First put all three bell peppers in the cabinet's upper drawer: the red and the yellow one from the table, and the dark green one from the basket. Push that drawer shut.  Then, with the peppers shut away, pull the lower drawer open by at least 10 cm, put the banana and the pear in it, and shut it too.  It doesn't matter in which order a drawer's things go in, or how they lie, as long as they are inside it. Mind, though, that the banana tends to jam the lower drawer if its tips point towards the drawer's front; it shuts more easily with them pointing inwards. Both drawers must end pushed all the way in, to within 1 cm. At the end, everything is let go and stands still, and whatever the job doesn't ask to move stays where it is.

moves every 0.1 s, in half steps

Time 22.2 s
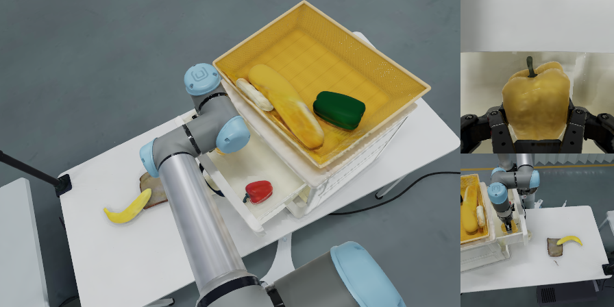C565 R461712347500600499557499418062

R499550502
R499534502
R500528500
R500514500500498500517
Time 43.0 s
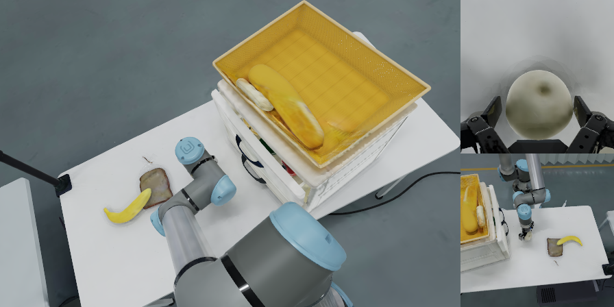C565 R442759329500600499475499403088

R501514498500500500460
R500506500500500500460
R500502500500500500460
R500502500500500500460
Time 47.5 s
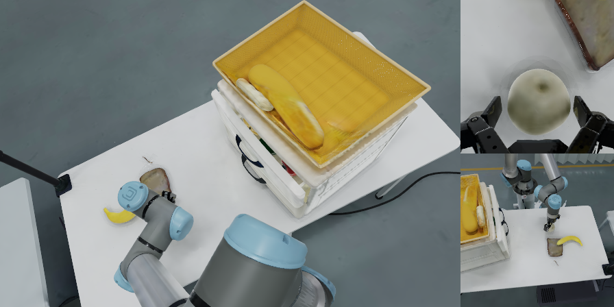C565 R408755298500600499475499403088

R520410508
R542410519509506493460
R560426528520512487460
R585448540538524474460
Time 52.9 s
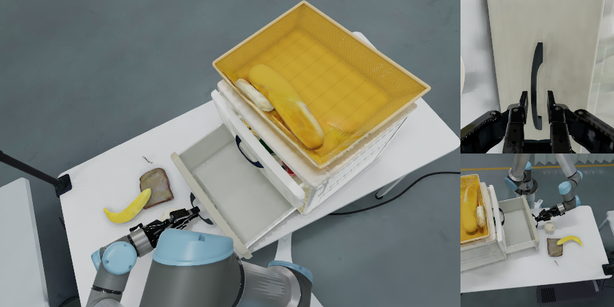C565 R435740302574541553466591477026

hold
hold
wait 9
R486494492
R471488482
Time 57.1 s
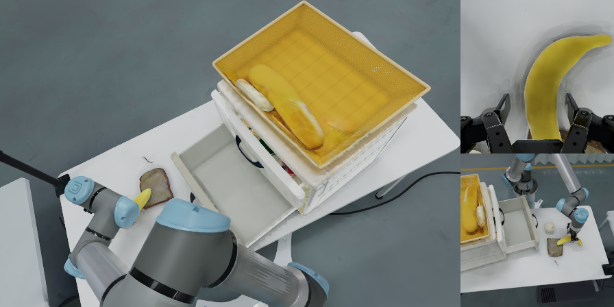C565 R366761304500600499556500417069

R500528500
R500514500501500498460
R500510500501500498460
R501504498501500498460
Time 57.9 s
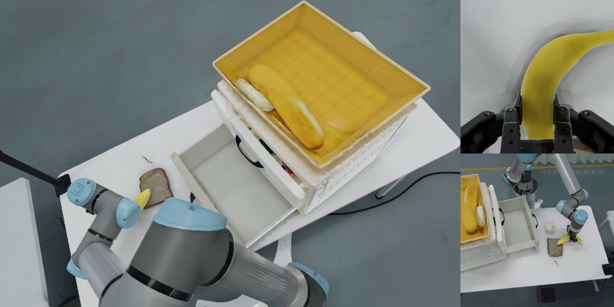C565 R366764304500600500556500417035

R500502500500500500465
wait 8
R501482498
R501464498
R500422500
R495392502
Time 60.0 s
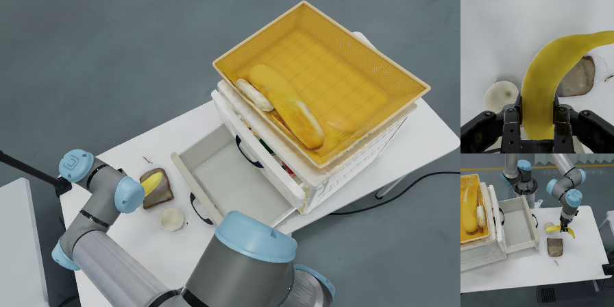C565 R390727312502600503528502404035

R634466546509568499490
R634466546509570499490
R634468548510574497490
R634468546512574498490
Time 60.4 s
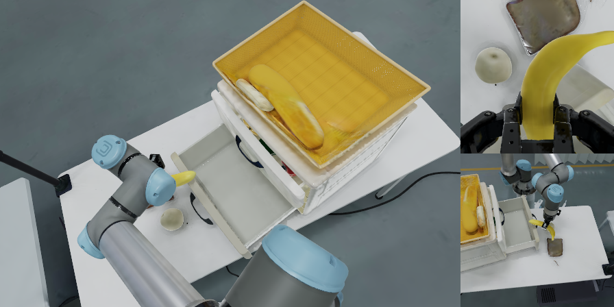C565 R414722321506600507484508402035

R634468546512572498490
R634466546512568498490
R629472544507558498490
R621478541507552498490
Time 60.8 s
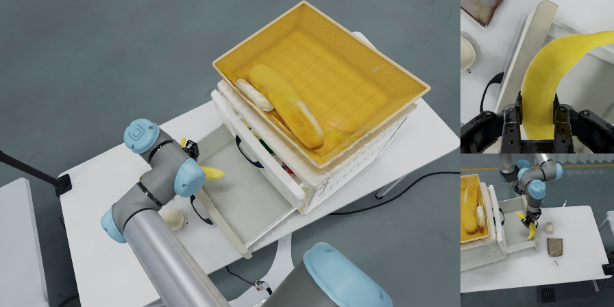C565 R438717329511599509446514417035

R600500535505538498490
R581516530505530498490
R558548523504520500490
R547568518504516501490
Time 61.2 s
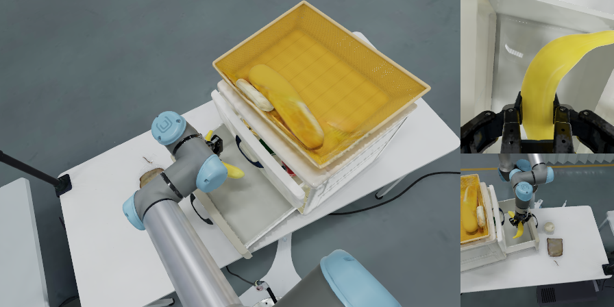C565 R453722334514599510432516429035

R532602512502508501490
R522620511
R510626506
R508614507
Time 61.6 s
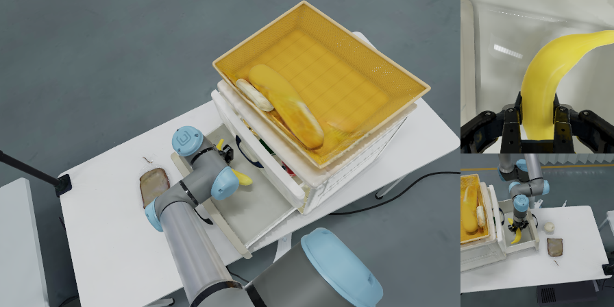C565 R456744336514599510430517431035

R507590505
R507572505
R505550504
R503540503
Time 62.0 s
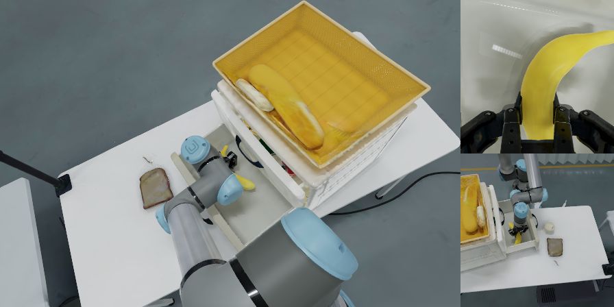C565 R457757336514599510430517431035

R501528503
R501522503
R501510503500500500520
R502504501500500500520
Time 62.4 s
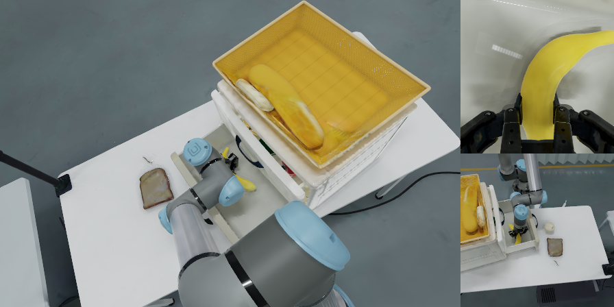C565 R458760337514599509430517431037

R500498500500502500520
R499498502500502500515
hold
hold
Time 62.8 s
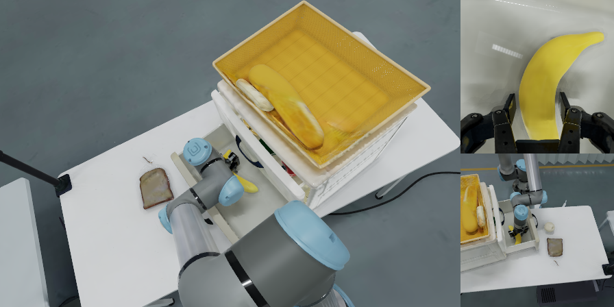C565 R458760337514599509429516431055

hold
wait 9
R499482497
R497464497
R495426496
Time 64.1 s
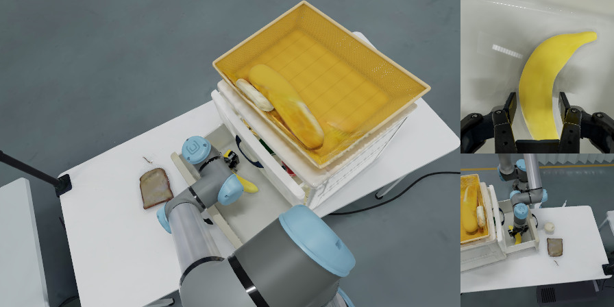C565 R458756336514599509429516431055

R491402496
R484376492499494502500
R479368487499488504500
R466378476497482503500
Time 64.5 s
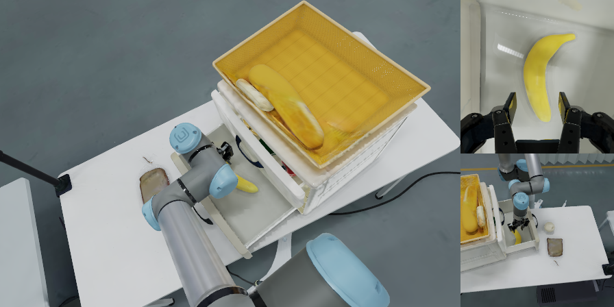C565 R455734335513599509432515428055

R457394468496480505500
R438424454494476504533
R431438447493476506533
R410464433493472506532
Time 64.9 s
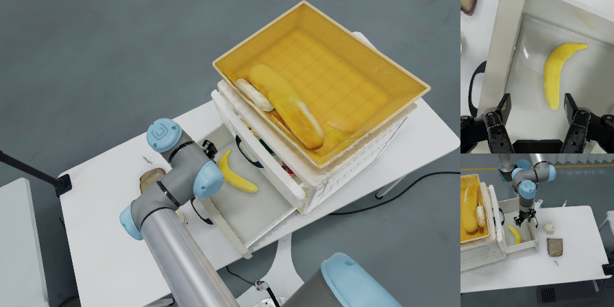C565 R444720326508599507443510419074

R400478422493470506520
R390502414491466505508
R391516412491466505500
R396536416491468505500
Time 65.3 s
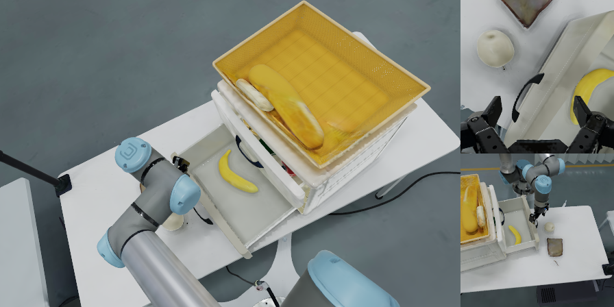C565 R424720311503600503460504408087

R402550421493472506500
R422568437494478504500
R436580449495482502500
R459588467497488501500
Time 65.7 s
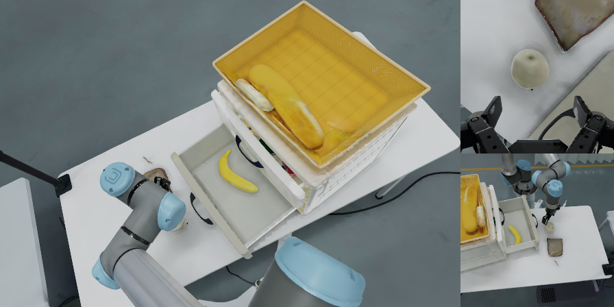C565 R410731300500600500473500404087

R473590476497494501500
R489572489
R494554493
R500528496
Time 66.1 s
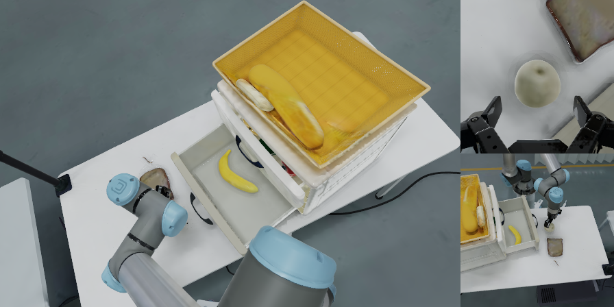C565 R407743298499600499474499403087

R500514496
R501504498
hold
hold
R501504498
R501504498
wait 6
R500516500
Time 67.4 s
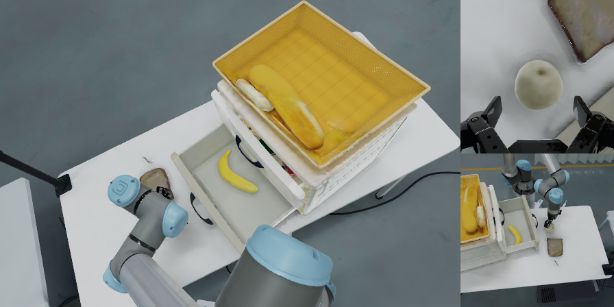C565 R407744298500600499474499403087

R500532500
R500554500
R500564500
R502562501
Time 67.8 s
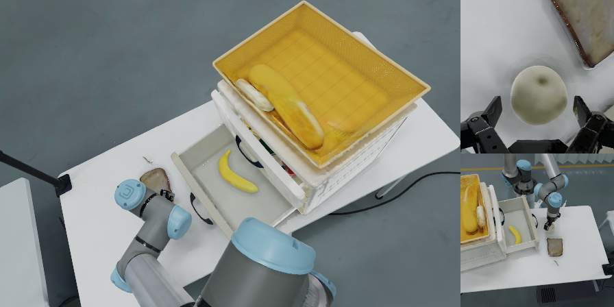C565 R407754298500600499474499403087

R502550501
R500534500
R500524500
R500512500501498498460
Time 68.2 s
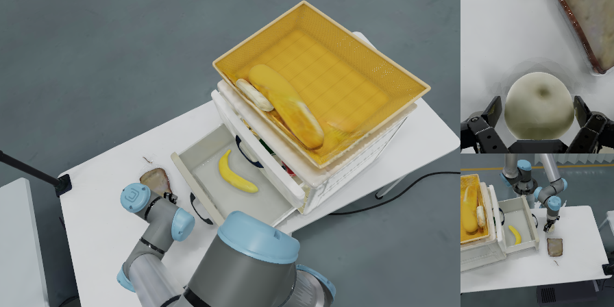C565 R408760298500600499474499403087

R502506501501498498460
R500500500500500500460
R499500502500500500460
R500500500500500500460
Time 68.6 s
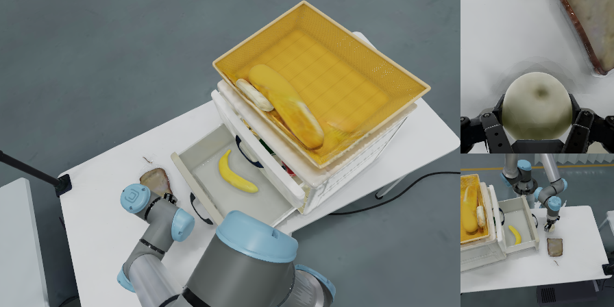C565 R407760298500600499475499403072

R502500501500500500460
R502500501500500500460
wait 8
R502480501
R502462501
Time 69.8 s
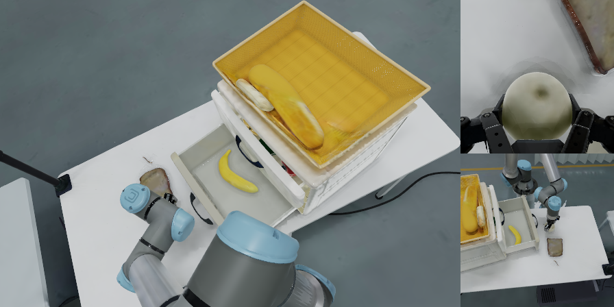C565 R408759298500600499475499403072

R499420502
R499394502
R509366504502504501490
R523362502
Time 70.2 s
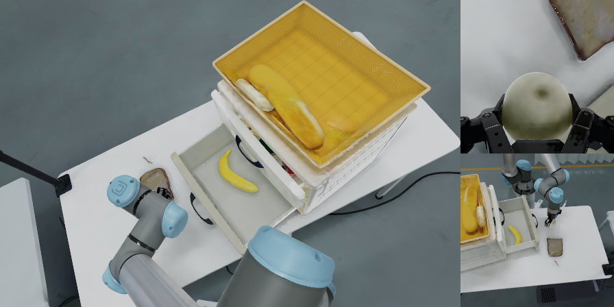C565 R409740298501600499475500403072

R547372506503506499490
R564388506503506499490
R594410507503508497490
R611422507503508499490
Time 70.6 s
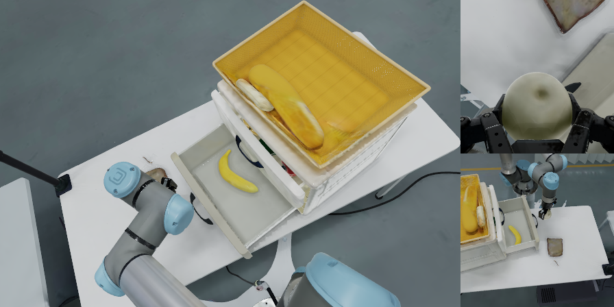C565 R422721298502600501471501404072

R632446509503508497490
R641460508503508497490
R647474508503510497490
R647478508503510497490
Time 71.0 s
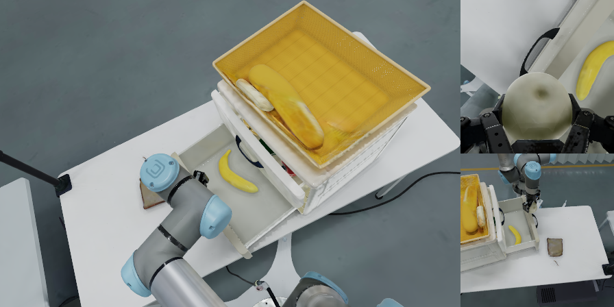C565 R448714300504600502466504406072

R634498510503508497490
R622514507503508497490
R598544508503506499490
R583560507503506499490
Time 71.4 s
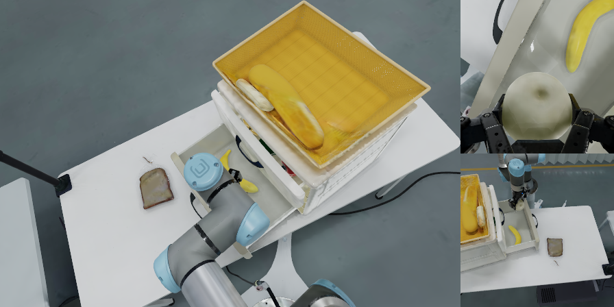C565 R469718301506600504461506408072

R561592509503504499490
R548612508501506498490
R529622507
R519618507
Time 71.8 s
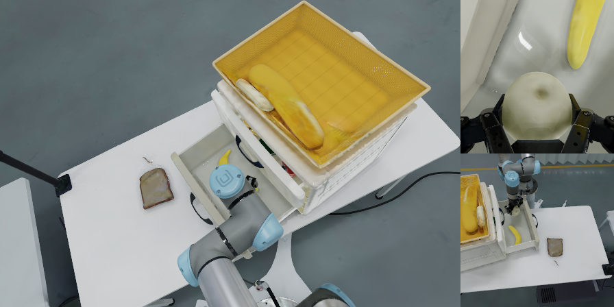C565 R476738303506600504459506409072

R509596506
R507578505
R506554502
R506546502
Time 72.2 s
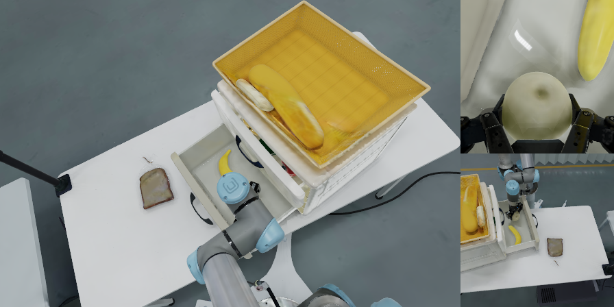C565 R477752303507600504459506409072

R506530502
R504524501
R504512501501500498516
R502506501501500498516
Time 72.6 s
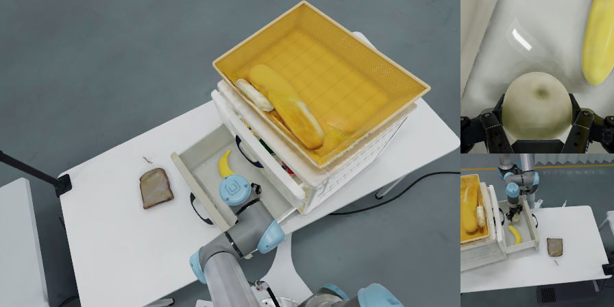C565 R478756304507600504459507409074

R500500500501500498516
R500500500500502500513
hold
hold
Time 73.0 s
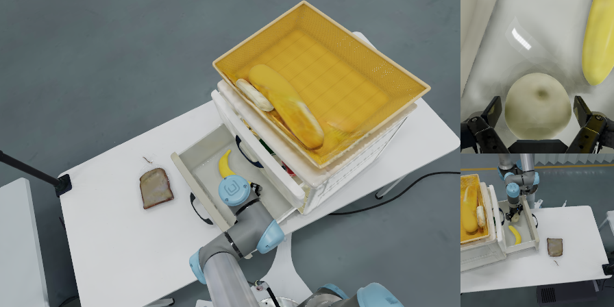C565 R478756304507600504459507409088

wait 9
R498480499
R497462497
R493422495
R491398494
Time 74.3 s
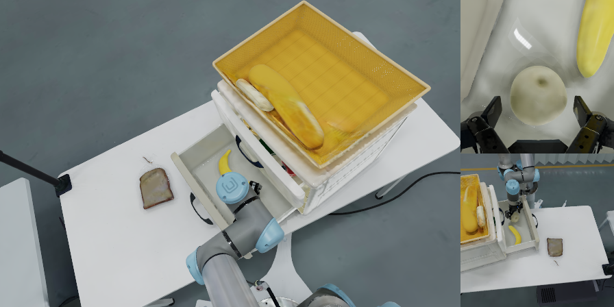C565 R478747303508600504458507409088

R489370496
R487364495
R475378492508502497500
R463398490512504492500
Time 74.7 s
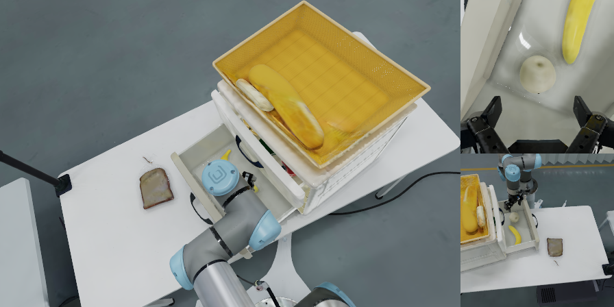C565 R474724302509599506458509410088

R445430487524510482460
R432444486533516476460
R413472485545522466460
R405488484552526460466
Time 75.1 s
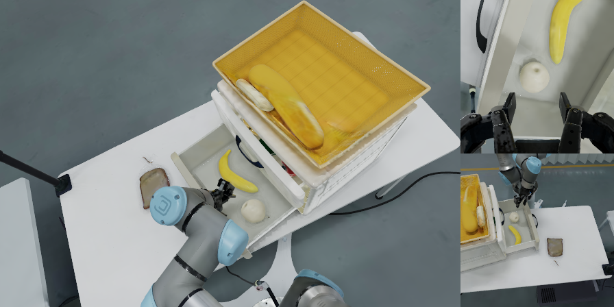C565 R461715299527593526452536420052

R399500484558528456481
R403502483558530456491
R400504482558530456500
R395506482558528456500
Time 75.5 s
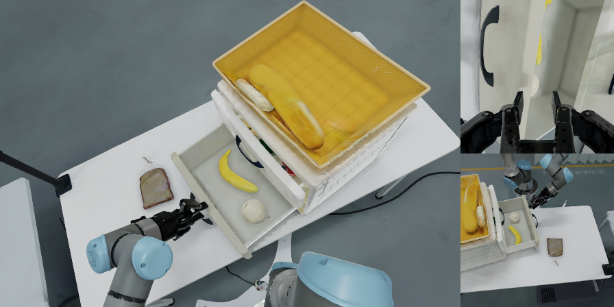C565 R443715296558566547455574450038

R397516483551524462500
R401526485542520469500
R426542490524512482500
R448554495513506488500
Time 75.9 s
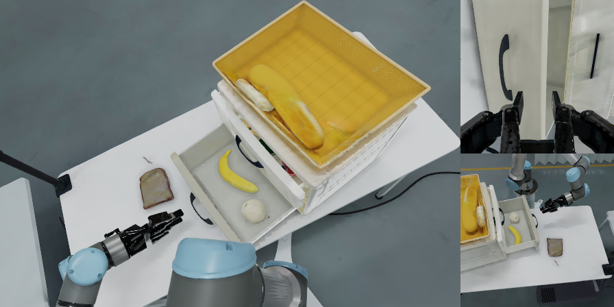C565 R427721294573543553466591475038

R481572503
R496582509
R521576519
R534562524
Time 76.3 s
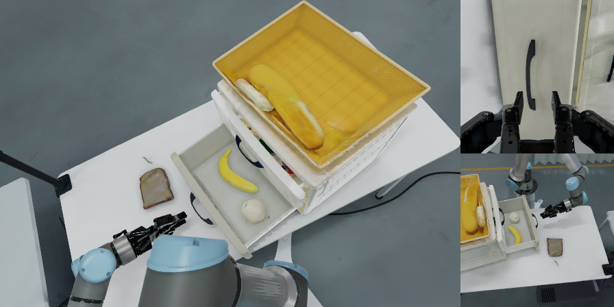C565 R428734296574541553467591476038

R541542527
R542534529
R534522524
R525516518
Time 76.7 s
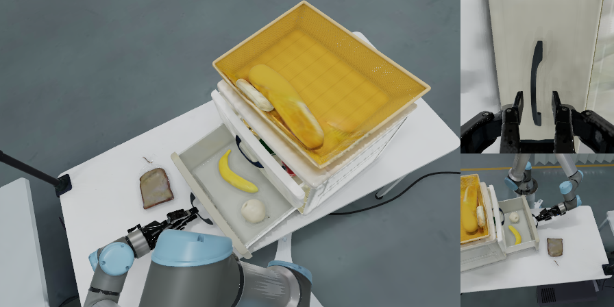C565 R434740301574541553467591476038

R512508507500500500462
R507504505500500500462
R502500501500500500462
R502500501500500500478
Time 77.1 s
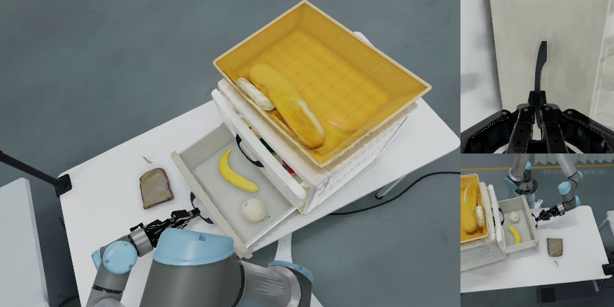C565 R435740302574541553466591476008

R502500501500498500492
R500500500500498500492
R500500500500498500492
hold
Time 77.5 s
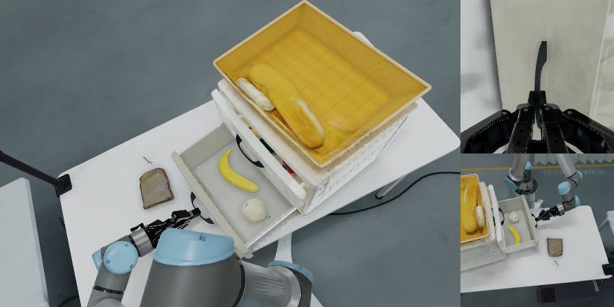C565 R435741302574541553467591476008

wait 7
R515498510
R528498522
R555498541
R570500551
